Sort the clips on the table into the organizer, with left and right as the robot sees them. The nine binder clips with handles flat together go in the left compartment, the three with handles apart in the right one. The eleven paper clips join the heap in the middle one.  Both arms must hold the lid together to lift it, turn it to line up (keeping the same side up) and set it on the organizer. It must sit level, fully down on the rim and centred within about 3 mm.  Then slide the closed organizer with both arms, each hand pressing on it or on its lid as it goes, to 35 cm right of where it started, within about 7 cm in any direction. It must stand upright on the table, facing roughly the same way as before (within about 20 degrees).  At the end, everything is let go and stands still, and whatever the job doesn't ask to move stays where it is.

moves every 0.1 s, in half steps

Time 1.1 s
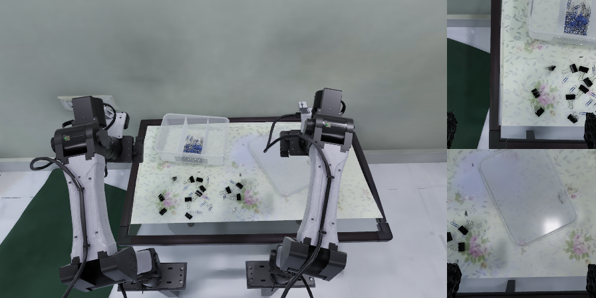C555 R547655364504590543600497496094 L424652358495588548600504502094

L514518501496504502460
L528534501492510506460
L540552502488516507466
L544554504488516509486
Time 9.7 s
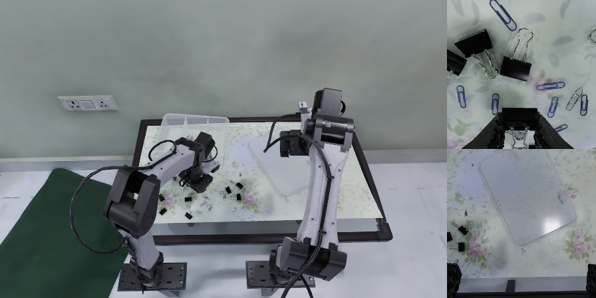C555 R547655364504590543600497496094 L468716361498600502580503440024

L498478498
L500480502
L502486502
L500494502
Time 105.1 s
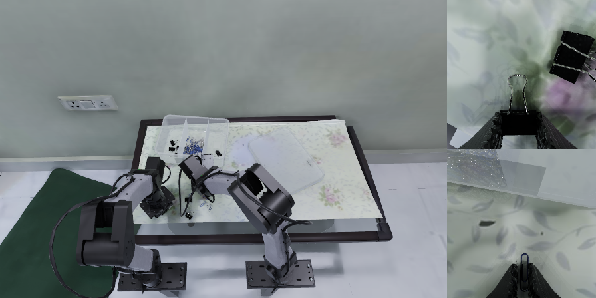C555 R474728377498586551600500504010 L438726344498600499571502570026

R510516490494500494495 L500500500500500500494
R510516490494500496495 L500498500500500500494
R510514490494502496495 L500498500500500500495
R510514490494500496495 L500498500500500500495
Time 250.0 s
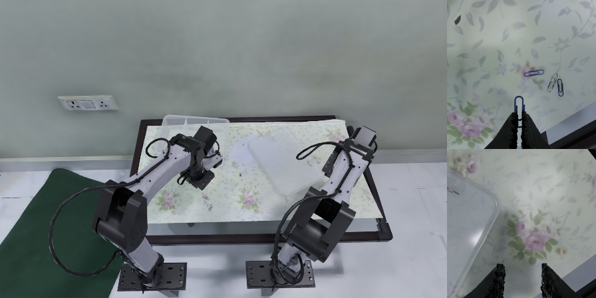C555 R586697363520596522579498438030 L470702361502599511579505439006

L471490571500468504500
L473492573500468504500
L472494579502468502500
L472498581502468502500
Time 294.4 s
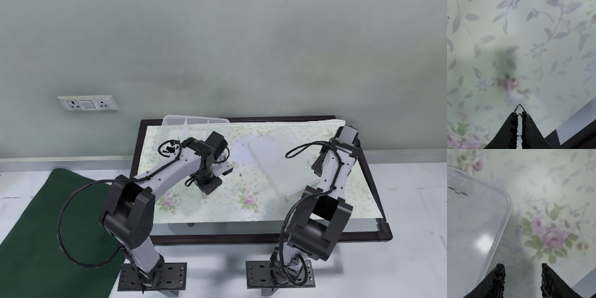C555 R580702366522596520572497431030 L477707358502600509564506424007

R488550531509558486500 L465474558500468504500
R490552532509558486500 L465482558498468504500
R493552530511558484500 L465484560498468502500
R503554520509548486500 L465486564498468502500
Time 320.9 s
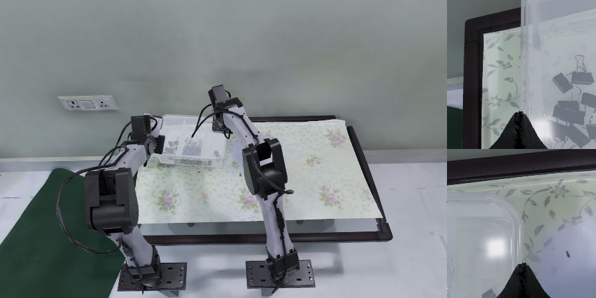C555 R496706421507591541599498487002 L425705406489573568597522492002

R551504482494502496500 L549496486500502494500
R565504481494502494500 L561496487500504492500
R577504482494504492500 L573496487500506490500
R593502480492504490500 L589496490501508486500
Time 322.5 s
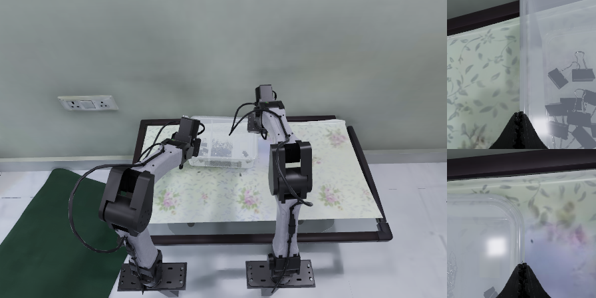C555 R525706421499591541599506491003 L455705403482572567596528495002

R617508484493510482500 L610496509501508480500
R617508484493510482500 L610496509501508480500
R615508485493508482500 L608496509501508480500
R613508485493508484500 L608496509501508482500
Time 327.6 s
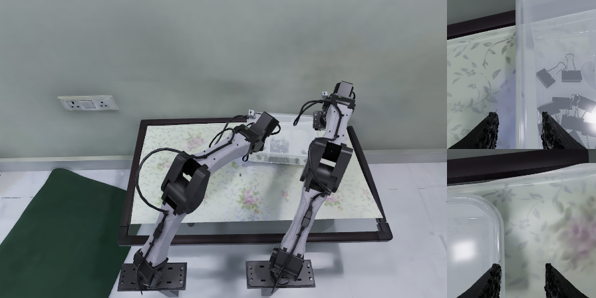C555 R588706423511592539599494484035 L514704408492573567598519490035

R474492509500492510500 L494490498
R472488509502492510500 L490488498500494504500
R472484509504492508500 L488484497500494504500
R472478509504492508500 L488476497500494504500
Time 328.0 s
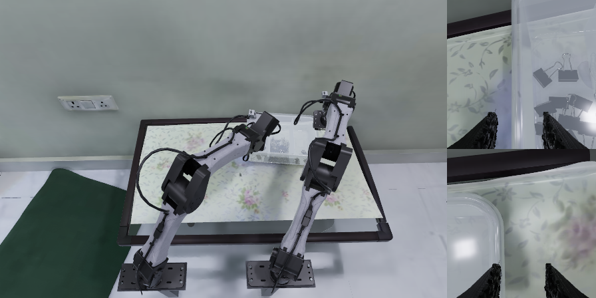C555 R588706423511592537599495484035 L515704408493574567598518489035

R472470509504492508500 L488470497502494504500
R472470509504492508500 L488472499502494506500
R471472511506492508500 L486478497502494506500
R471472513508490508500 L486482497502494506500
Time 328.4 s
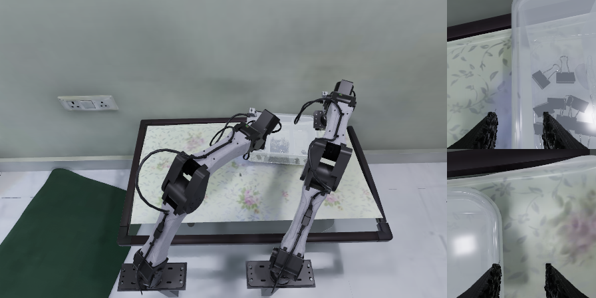C555 R588706422511593535599494484035 L515702408494574567598518489035

R471470517510490508500 L486486497502494506500
R469446513510490508500 L482462493502494506500
R467424510510490508500 L480438491502494506500
R466404500512492507500 L475416483502494504500
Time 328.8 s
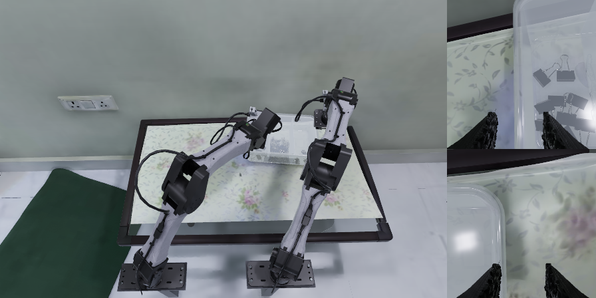C555 R588702421511594534599494485035 L515700407493575566598519489035

R464396490512492507500 L469404475504494504500
R455404468510492508500 L456406456504494504500
R450390456514492507500 L447392443506494502500
R457392468518492505500 L454398454508494500500
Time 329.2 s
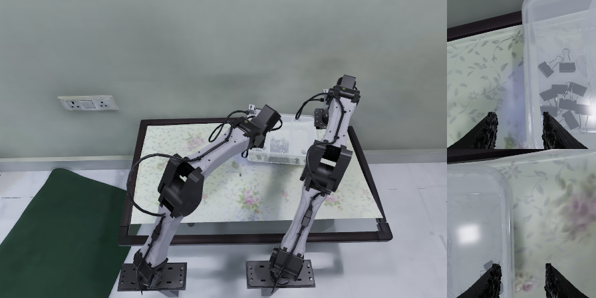C555 R585698416508595529599496485035 L513692402492576565597520488035

R465398484522492503500 L461420470508494500500
R472416503522494503500 L469454485506492502500
R474438507518494505500 L471476489504492506500
R474444507518494505500 L473476489504494506500
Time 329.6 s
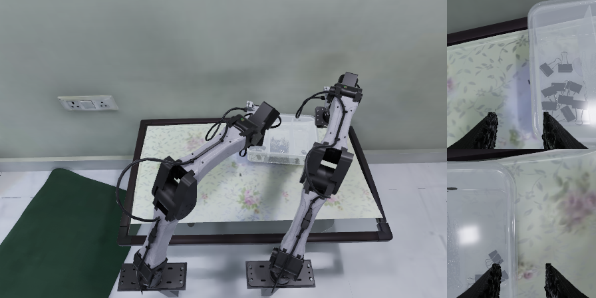C555 R584693414509595531599495485035 L512688401493575566598518489035

R474442507518494505500 L472476491504494504500
R476444509518494505500 L476474493506494504500
R479448511518494503500 L480470497506494502500
R486466509512496503500 L488472499506496500500
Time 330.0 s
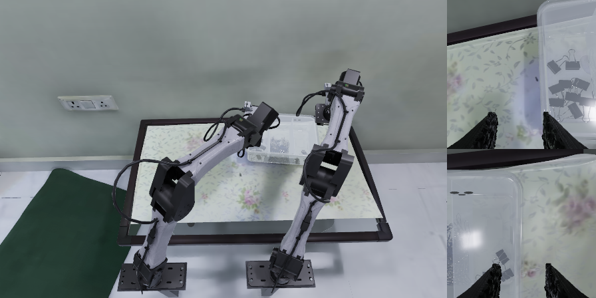C555 R582687413508593536599497486035 L509686399490574566597521491035

R494486508506498502500 L494484500
R498504510 L498496502
R500508508
R502508508 L502504502
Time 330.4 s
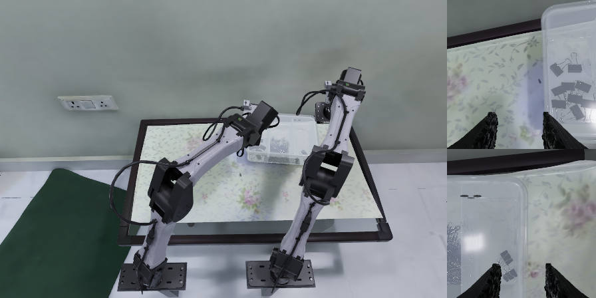C555 R581685414506592538599499487035 L508684399490574567597521492035

R504508508
R504508506
R504506506 L502502502
R502508506
R502508506
R502512504
R502512502
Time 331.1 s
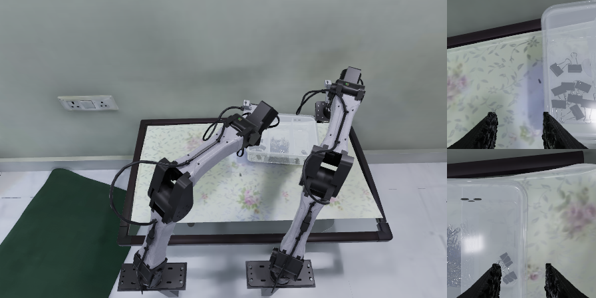C555 R581685414506592538599498487035 L508684399490574567597521492035

R502508500
hold
hold
hold
L504502500
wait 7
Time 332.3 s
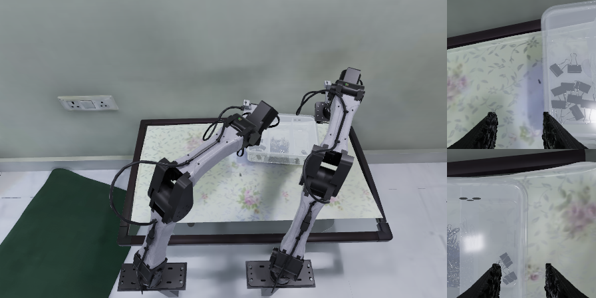C555 R582686415506592538599499487035 L508684399490573567598521492035

hold
L500504500
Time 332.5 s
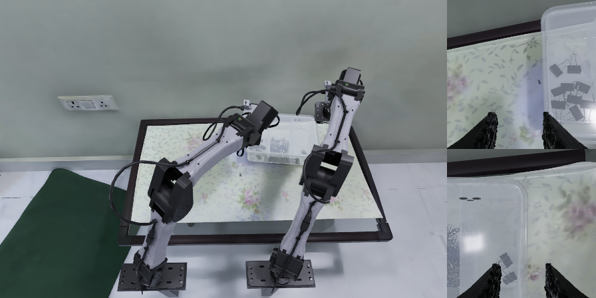C555 R582686415506592538599499487035 L508684399490573567598521492035

done
